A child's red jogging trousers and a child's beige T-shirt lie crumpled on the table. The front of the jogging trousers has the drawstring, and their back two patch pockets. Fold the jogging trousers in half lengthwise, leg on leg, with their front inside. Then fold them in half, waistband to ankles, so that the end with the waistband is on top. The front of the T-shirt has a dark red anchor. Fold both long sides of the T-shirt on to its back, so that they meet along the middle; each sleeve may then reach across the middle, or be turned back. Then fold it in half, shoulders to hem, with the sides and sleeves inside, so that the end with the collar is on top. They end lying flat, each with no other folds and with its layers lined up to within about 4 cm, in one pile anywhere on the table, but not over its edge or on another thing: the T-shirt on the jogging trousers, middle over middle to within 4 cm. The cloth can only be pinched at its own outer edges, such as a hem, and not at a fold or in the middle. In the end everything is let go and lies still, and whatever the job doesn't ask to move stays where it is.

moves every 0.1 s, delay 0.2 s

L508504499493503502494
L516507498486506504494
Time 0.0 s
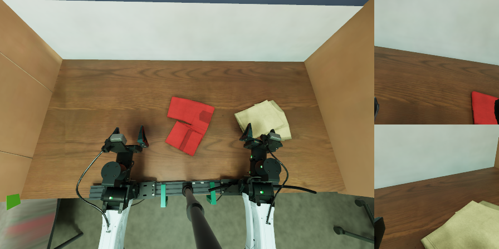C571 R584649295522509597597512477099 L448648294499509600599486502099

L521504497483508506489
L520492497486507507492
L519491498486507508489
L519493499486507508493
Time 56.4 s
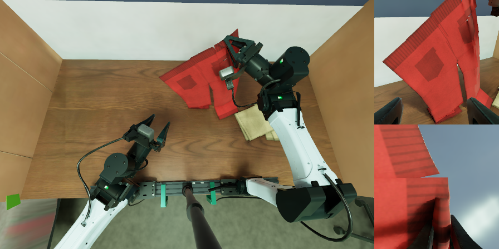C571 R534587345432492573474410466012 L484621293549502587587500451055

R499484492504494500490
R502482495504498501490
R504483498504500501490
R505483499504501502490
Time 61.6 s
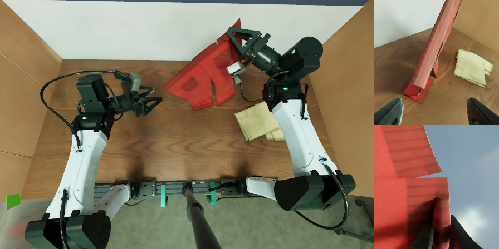C571 R534581344423487562478413455012 L479621318584530545553471420055

L496489511513515499500
L496492511513512498505
L496494510509510498505
L495496512507509498500
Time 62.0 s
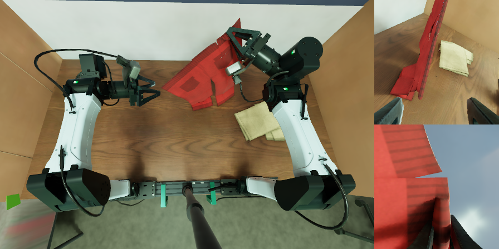C571 R534581344423487562478413455012 L479619322591532527537468413056

L494498513507508498500
L493498513507508498500
L494498514507507497500
L494499515507506497500
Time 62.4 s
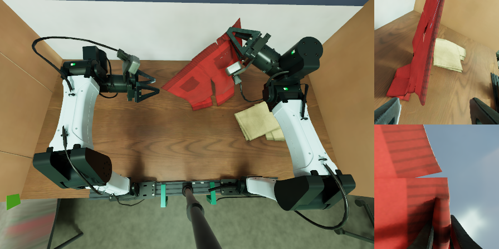C571 R534581344423487562478413455012 L479617323593532518529467410059

L494500511507504497500
L495501509506502497500
L495501506505500497500
L496501505502499496500
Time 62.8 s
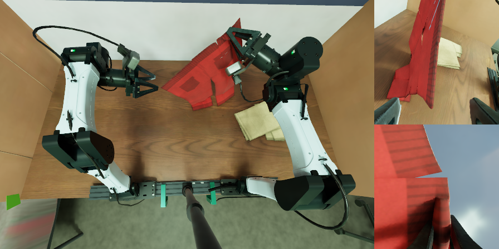C571 R534581344423487562478413455012 L478617326594532512523470407059

L496501504500499496500
L496501504499499496500
L497502504499499496500
L498502503
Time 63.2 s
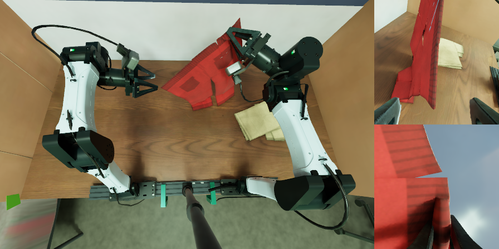C571 R534581344423487562478413455012 L478616327594532513522473406059

L499502501
L500502500
L500503500
L500503500
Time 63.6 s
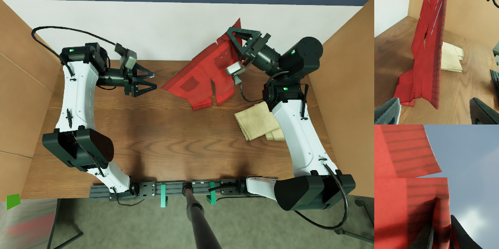C571 R534581344423487562478413455012 L477616327595529514522473406059

L500503500
L500503500
L500502499
hold
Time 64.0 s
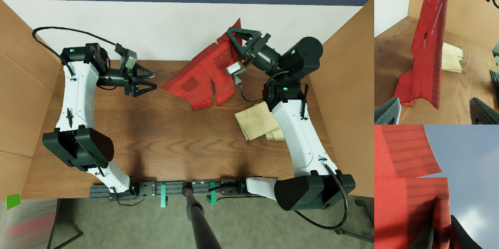C571 R534581344423487562478413455012 L477617327595528514522472406059

hold
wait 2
L512503501499502504500
L523506502499504506500
L528508501497505508500
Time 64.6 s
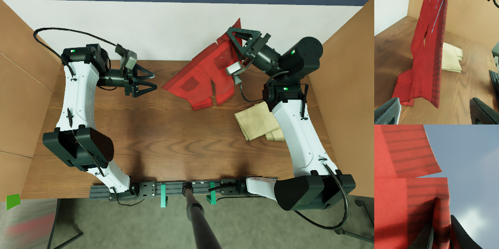C571 R534581344423487562478413455012 L477617328595529514522472406059

L529507498495505508500
L518504498496502506500
L514503501498500504500
L513503501499500503500
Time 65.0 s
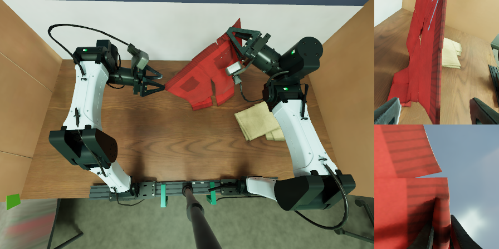C571 R534581344423487562478413455012 L485619328594534508519472406059

L515503497498500503500
L515499495
L514495494
L513491493
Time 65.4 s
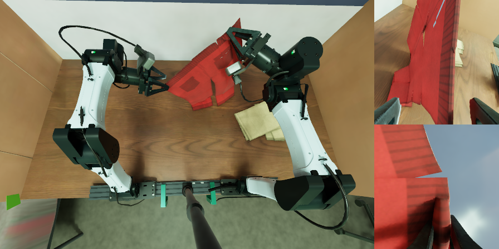C571 R534581344423487562478413455012 L488623330593535508519470406059

L513489492
L512489492503501501500
L509489492
L507488493503500501500
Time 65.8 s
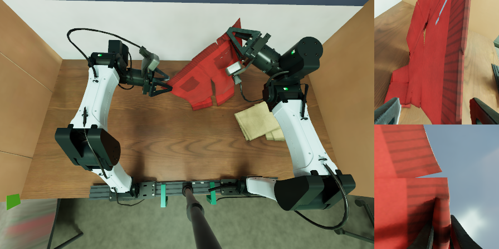C571 R534581344423487562478413455012 L490625331593536508520469407059

L506487493504500502500
L505486492503501502500
L505486492504501502500
L505486494505501501500
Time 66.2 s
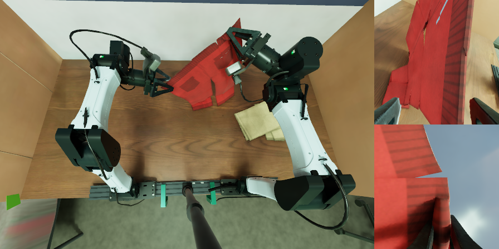C571 R534581344423487562478413455012 L491626331593536508520468408059

L504486495505501501500
L503490497503501501500
L501496500
hold
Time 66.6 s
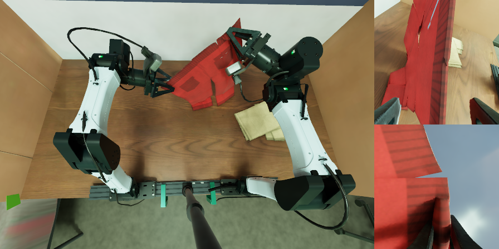C571 R534581344423487562478413455012 L492623329593537508519470407059

hold
hold
hold
L500502501
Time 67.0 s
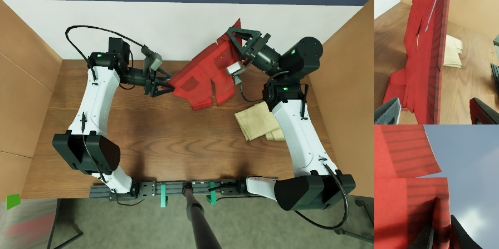C571 R534581344423487562478413455012 L492622329592537508520471406059

L500503501
L500503501
L500503501
L500503501
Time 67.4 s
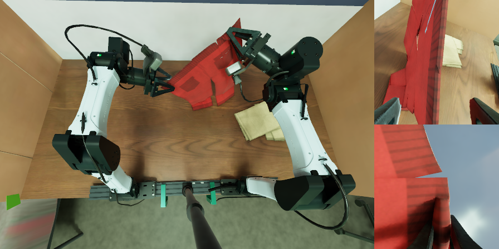C571 R534581344423487562478413455012 L492621329592537508519472406059

L500503501500500500460
L500503501499500500460
L500503501499500500461
L500503501499500500480
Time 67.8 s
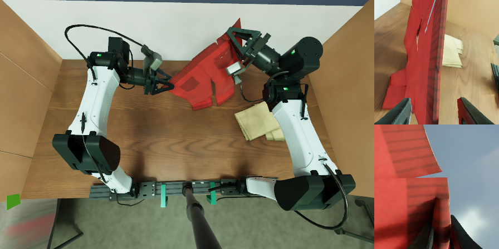C571 R534581344423487562478413455012 L492621329592537508519472406030

L500502501500500500489
L500501500500500500489
L500501500500500500489
hold
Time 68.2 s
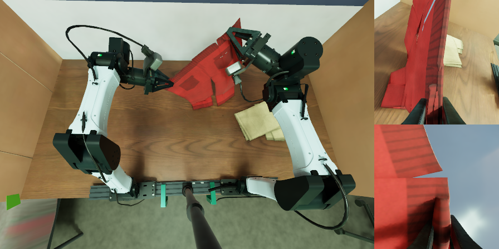C571 R534581344423487562478413455012 L492622329592537508519471406012

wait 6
R504504500495501504490 L495495503507499503490
R508508501491502508490 L490489506514498507490
R511513501486503511490 L486482508519497510490
R512519501482504513490 L484474508523497512490
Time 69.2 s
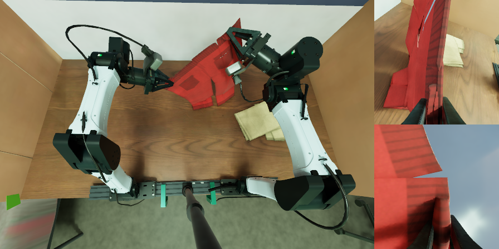C571 R534581344423487562479413456012 L492622329592538509520474405012

R511519499481504514490 L483467508527496513490
R510514496483504514490 L482464508529496514490
R509511494484504515490 L482461506528496514490
R509512493484504515490 L482460507528496514490
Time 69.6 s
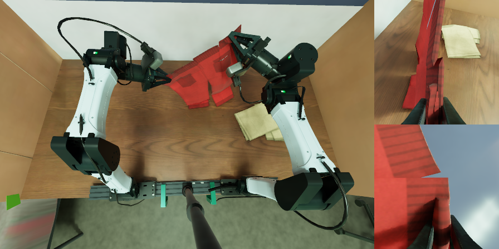C571 R537587346426489567487405471012 L490620333587546517522494403012

R508514494483504515490 L483461508528496514490
R507515495482504515490 L484462508528496514490
R506515495483504515490 L485461507528495513490
R505516494483504515490 L487460506528495513490
